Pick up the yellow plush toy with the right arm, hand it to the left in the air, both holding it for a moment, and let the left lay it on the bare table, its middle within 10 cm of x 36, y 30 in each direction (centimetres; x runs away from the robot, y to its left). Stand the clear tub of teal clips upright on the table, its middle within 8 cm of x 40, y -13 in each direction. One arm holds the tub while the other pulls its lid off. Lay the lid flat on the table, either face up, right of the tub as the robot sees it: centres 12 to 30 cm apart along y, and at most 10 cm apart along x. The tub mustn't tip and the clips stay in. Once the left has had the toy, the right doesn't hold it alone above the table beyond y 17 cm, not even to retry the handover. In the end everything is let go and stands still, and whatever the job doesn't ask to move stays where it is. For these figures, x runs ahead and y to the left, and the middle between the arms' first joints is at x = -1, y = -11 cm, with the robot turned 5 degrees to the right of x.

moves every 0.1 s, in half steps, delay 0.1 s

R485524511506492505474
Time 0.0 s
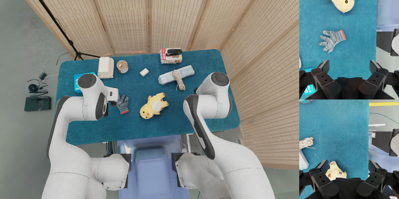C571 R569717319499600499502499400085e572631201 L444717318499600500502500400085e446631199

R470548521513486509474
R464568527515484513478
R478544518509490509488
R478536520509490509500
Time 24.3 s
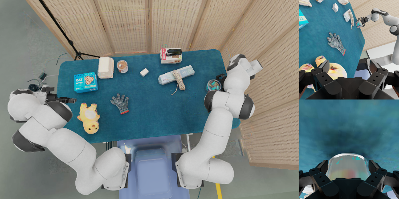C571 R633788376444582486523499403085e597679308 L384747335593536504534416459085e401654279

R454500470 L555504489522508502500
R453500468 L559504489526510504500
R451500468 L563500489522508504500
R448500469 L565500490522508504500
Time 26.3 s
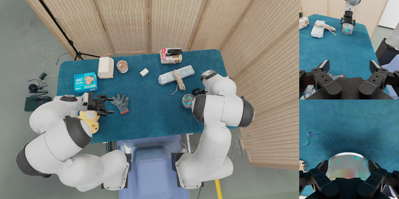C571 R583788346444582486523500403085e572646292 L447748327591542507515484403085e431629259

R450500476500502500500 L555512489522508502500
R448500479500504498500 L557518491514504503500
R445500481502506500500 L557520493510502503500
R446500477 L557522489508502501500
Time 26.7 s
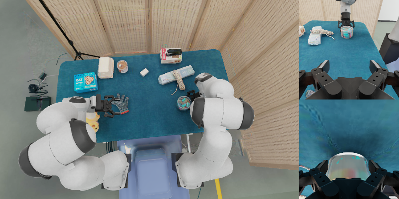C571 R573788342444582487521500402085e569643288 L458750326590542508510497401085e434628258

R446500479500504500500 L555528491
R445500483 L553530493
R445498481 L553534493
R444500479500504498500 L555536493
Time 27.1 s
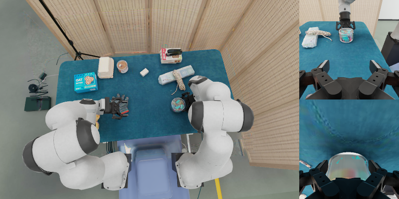C571 R561788339443581489519500402085e567640285 L470756324590542509510500400085e436628260

R443500481500506498500 L551538492
R447500481 L549538490
R445500481502504500500 L551538492
R443498481 L551538494
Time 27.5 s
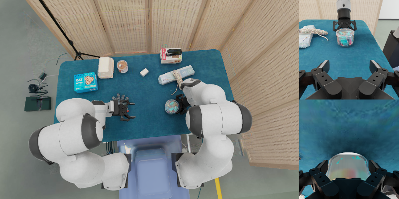C571 R550788336443582490517499401085e563638281 L481764323590542509510500400085e438630266

R448498479500504500500 L549536492
R442500479 L527522494
R438500479500504498500 L502504500
R449500482 L494496501
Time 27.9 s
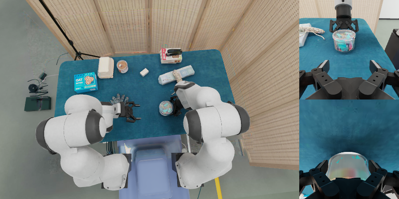C571 R539788332443582492514499401085e561636279 L488769322590542509510500400085e439633271

R450498480502504498500 L498498496
R449498482 L501498494
R452500480500504500500 L500500496
R455500482 L500500496
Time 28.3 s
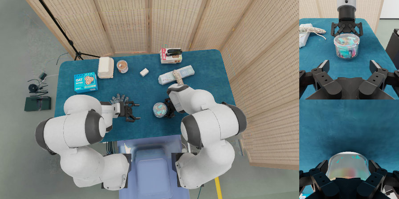C571 R528788329443582493511500401085e557636276 L488769323590542509510500401085e439633271

R467500487 L500500496
R471500487 L500500496
R475500488500502500500 L500500496
R483500490 L500498496
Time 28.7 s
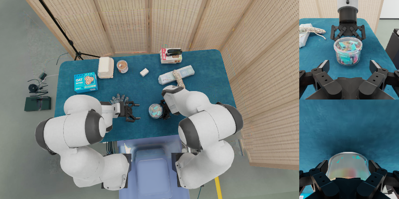C571 R520788327443582494510500401085e555636275 L488769323590542509510500400085e439633271

R487500491
R487500493
R485500491
R485500491
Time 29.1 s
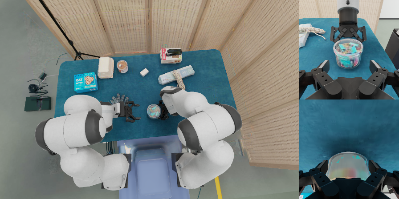C571 R517788326442581494510500400085e554635275 L488769322590542509510500400085e439633271

R485500493
R491500493
R496500496
R500500496
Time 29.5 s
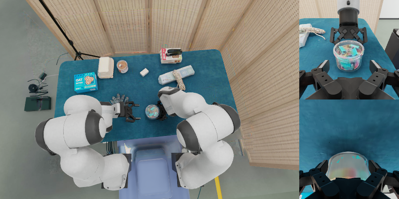C571 R515788325442582494510500400085e553635275 L488769322590542509510500400085e439633271

R500500496
R500500496
R500500496
hold
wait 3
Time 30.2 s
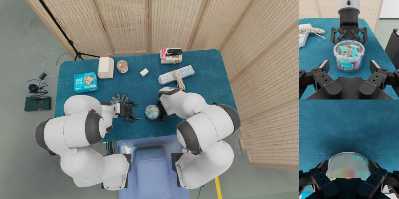C571 R515788325443582494509500400085e554635274 L488769322590542509510500400085e439633271

R526470502488510505500 L508512501
R550440502473518510500 L518522502
R554438505461524515460 L524530506
R536466503455526514460 L523530508
R510496499453524514460 L521528508
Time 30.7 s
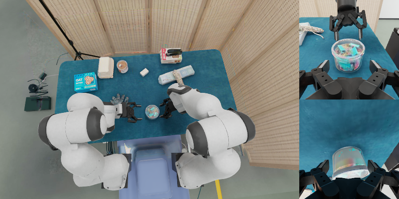C571 R523778325435575487494478403076e561632270 L491773322590542508509500400085e439635275

R506496505452528516460 L522528506
R513490507452530518468 L524530506
R516492505452528516477 L523528508
R512494505452528516486 L514518505
